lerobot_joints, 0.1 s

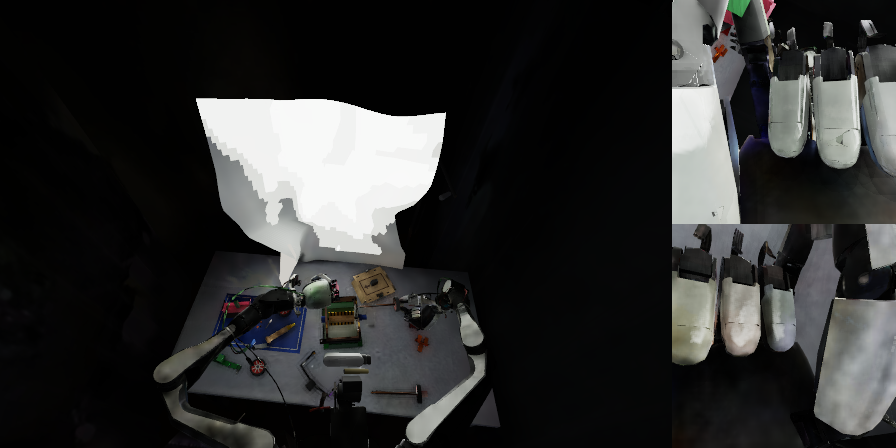R joints -40 -72 118 -129 74 -146, 477 -267 72, 74 51 -43, 50 -2 86, 18, tips 44 94 68, 46 49 74, 26 76 6, 41 75 -7, 54 72 -21. L joints 11 -53 60 -90 35 -144, 477 51 230, 22 -23 -95, 1 -97 24, 11, tips 46 -89 65, 44 -51 67, 25 -71 7, 30 -78 -18, 50 -69 -22. Camera -42 23 1209, 64 -3 -77, -3 -100 1
{"right_j1.pos": -39.9, "right_j2.pos": -72.0, "right_j3.pos": 118.3, "right_j4.pos": -129.0, "right_j5.pos": 74.5, "right_j6.pos": -145.9, "right_grip.pos": 19, "right_thumb_x.pos": 43.9, "right_thumb_y.pos": 94.1, "right_thumb_z.pos": 67.9, "right_index_x.pos": 46.4, "right_index_y.pos": 49.4, "right_index_z.pos": 73.9, "right_middle_x.pos": 26.0, "right_middle_y.pos": 75.7, "right_middle_z.pos": 6.5, "right_ring_x.pos": 40.7, "right_ring_y.pos": 74.6, "right_ring_z.pos": -7.5, "right_little_x.pos": 54.3, "right_little_y.pos": 72.2, "right_little_z.pos": -21.3, "left_j1.pos": 10.7, "left_j2.pos": -53.4, "left_j3.pos": 59.7, "left_j4.pos": -90.2, "left_j5.pos": 35.0, "left_j6.pos": -144.4, "left_grip.pos": 12, "left_thumb_x.pos": 45.5, "left_thumb_y.pos": -89.3, "left_thumb_z.pos": 65.4, "left_index_x.pos": 44.3, "left_index_y.pos": -51.3, "left_index_z.pos": 67.0, "left_middle_x.pos": 25.4, "left_middle_y.pos": -71.1, "left_middle_z.pos": 6.6, "left_ring_x.pos": 29.9, "left_ring_y.pos": -77.8, "left_ring_z.pos": -17.6, "left_little_x.pos": 50.4, "left_little_y.pos": -68.9, "left_little_z.pos": -21.7}

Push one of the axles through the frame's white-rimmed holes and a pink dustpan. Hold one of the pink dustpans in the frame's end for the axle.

{"right_j1.pos": -39.9, "right_j2.pos": -71.4, "right_j3.pos": 116.9, "right_j4.pos": -129.1, "right_j5.pos": 73.7, "right_j6.pos": -145.4, "right_grip.pos": 0, "right_thumb_x.pos": 44.0, "right_thumb_y.pos": 94.2, "right_thumb_z.pos": 67.8, "right_index_x.pos": 46.4, "right_index_y.pos": 49.4, "right_index_z.pos": 73.9, "right_middle_x.pos": 26.0, "right_middle_y.pos": 75.7, "right_middle_z.pos": 6.5, "right_ring_x.pos": 40.7, "right_ring_y.pos": 74.6, "right_ring_z.pos": -7.5, "right_little_x.pos": 54.3, "right_little_y.pos": 72.2, "right_little_z.pos": -21.3, "left_j1.pos": 8.5, "left_j2.pos": -59.3, "left_j3.pos": 61.8, "left_j4.pos": -86.2, "left_j5.pos": 32.2, "left_j6.pos": -150.0, "left_grip.pos": 0, "left_thumb_x.pos": 45.6, "left_thumb_y.pos": -89.3, "left_thumb_z.pos": 65.4, "left_index_x.pos": 44.3, "left_index_y.pos": -51.2, "left_index_z.pos": 67.1, "left_middle_x.pos": 25.4, "left_middle_y.pos": -71.1, "left_middle_z.pos": 6.6, "left_ring_x.pos": 30.0, "left_ring_y.pos": -77.8, "left_ring_z.pos": -17.6, "left_little_x.pos": 50.4, "left_little_y.pos": -68.9, "left_little_z.pos": -21.7}
